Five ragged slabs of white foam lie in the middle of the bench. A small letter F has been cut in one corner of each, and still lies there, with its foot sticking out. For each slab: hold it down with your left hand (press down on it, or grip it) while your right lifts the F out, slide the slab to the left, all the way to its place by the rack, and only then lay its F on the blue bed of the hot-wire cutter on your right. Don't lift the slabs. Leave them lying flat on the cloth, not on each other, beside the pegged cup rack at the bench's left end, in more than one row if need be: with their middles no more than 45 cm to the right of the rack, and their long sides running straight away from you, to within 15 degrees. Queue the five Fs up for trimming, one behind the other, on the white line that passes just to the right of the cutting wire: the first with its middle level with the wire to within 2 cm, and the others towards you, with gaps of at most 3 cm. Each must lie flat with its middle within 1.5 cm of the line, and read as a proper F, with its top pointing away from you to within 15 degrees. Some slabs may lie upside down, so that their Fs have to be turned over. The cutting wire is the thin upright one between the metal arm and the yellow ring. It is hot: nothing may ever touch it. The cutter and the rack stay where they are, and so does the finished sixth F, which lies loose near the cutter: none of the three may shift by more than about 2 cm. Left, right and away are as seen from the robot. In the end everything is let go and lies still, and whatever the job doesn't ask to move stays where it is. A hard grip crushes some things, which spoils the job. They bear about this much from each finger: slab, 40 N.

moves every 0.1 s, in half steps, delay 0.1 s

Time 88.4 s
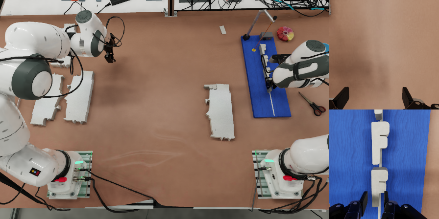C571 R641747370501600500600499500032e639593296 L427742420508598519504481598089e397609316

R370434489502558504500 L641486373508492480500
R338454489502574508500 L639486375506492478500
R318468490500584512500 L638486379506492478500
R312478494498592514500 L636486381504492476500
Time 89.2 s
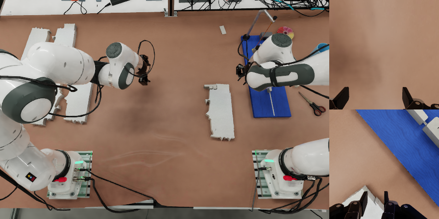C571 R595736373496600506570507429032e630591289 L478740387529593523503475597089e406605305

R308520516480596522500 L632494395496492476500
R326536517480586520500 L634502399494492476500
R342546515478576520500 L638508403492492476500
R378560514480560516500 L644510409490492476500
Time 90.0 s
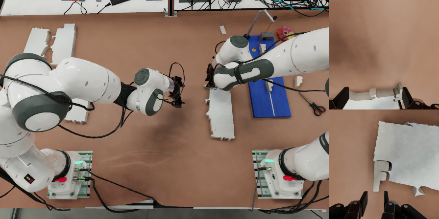C571 R554747376485599500508501400032e618601309 L525737354550585515502481598089e418611304

R494510504498506504500 L656512413484494478500
R494494502498504504500 L656512415484494478500
R492488502 L658512417482494478500
R492488500 L660518415482494480500
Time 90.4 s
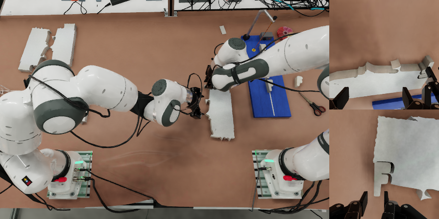C571 R554751377484599500506501400032e617604312 L549737338560580508504487599089e427620304

R494490496 L662522415480494480500
R496492496 L648532423482494482500
R498492494 L633542431482494486500
R500494496 L603552448484494488500
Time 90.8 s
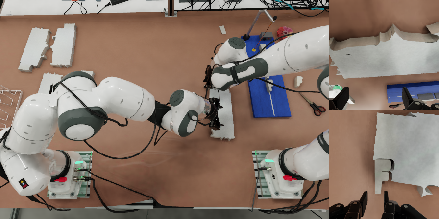C571 R553750377483599499504500400032e616604312 L572738324567574501506494600089e438632302

R502494496 L581558464486492492500
R502494496 L548560485490492494500
R504494496 L526558497492492498500
R504496496 L510550504494492498500
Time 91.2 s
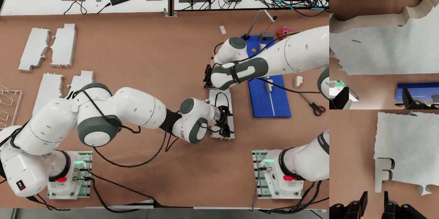C571 R553750377482598500504500400032e616604312 L583745317570571497505498600088e445644300

R504498494 L504540504496494500500
R504500494 L502530502
R504502494 L500526500
R504502496 L500524496
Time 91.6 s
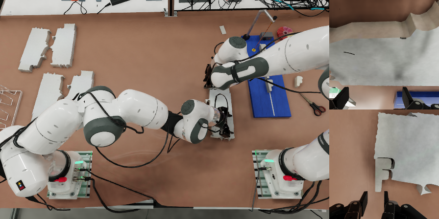C571 R553749377482598499505500400032e617603312 L584751318570571497504500600088e446649301

R504502496 L500526494
L498522494
L498516496
L498512498
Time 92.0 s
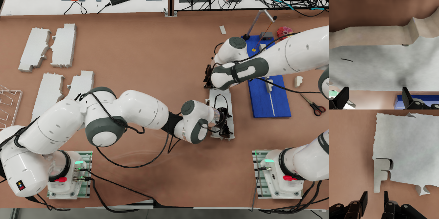C571 R553749376483598499505500400032e617603312 L585753318570571497504500600088e447651301

L498508498
L498508498
L498508496
L496508498
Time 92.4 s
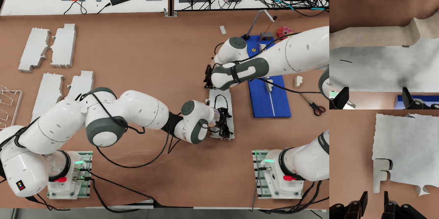C571 R553749376483598499505500400032e617603311 L585754318570571497504500600088e447651301

L496506498
L496506498
L496506498
L496506498
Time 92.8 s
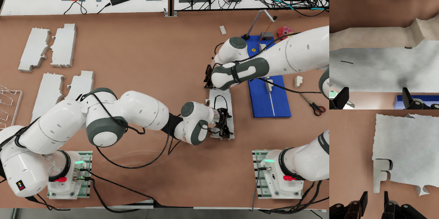C571 R553749376483598499505500400032e617603311 L585754318571571498503500600088e447652301

L496506498
L496506498
R500520502 L498508498
R500538502 L498510498
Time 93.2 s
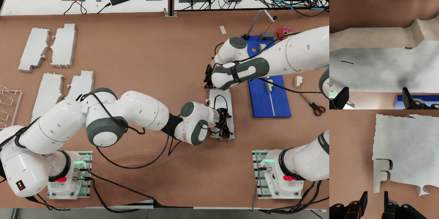C571 R553749376483598499505500400032e617603312 L585754318571571498502500600088e447652301

R500552504 L498510498
R500564506 L498510498
R500558510 L498510498
R500546512 L498510498
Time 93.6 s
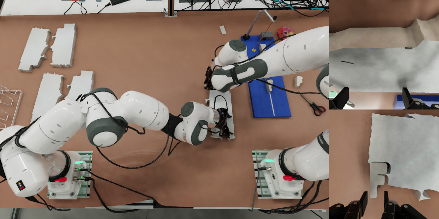C571 R554753375483598499505499400032e616604313 L585754318571571498502500600088e447652301

R498530514 L498510498
R496520516 L498510498
R496514516 L498510498
R496514514 L498510498
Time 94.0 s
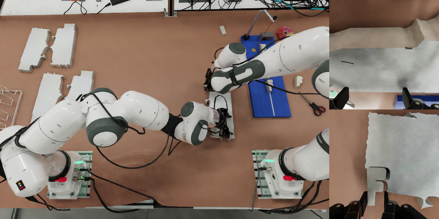C571 R555756375482598499504499400032e615606315 L585754318571571498502500600089e447652301

R494514512 L498510498
R494512508 L498510498
R494508504500500498469 L498510498
R496506504500500498469 L498510498
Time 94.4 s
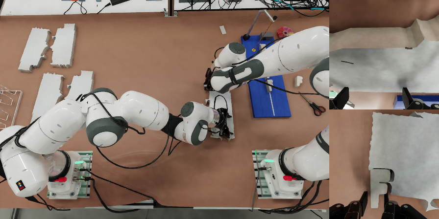C571 R555758376482598499504500400032e615607317 L585754318571571498502500600089e447652301

R496504502502500498469 L498510498
R496502500500500498484 L498510498
R498502498500500500491 L498510498
R500500500500500500491 L498510498
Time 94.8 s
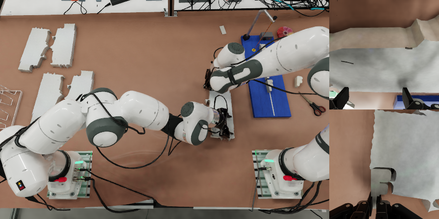C571 R554758377483598499505500400010e614608317 L585754318571571498502500600089e447652301

R500500500500500500491 L498510498
L498510498
L498510498
L498510498
L498510498
